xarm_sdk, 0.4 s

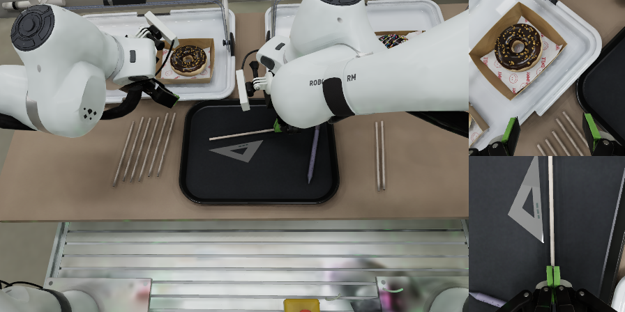R 393 -53 34, -3 18 -98, 99 15 0, 3. L 467 209 86, 37 -24 -90, -68 -73 -8, 82. Camera -6 2 712, 43 6 -90, 1 -100 -7
right.set_servo_cartesian([392.5, -53.3, 33.8, -179.9, -10.5, 98.6])
right.set_gripper_position(33)
left.set_servo_cartesian([467.0, 209.4, 86.5, -174.9, -25.4, -44.9])
left.set_gripper_position(795)

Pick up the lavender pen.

right.set_servo_cartesian([362.7, -122.9, 100.5, -179.8, -10.2, 72.0])
right.set_gripper_position(4)
left.set_servo_cartesian([446.0, 133.1, 92.0, -176.9, -23.3, -77.6])
left.set_gripper_position(670)
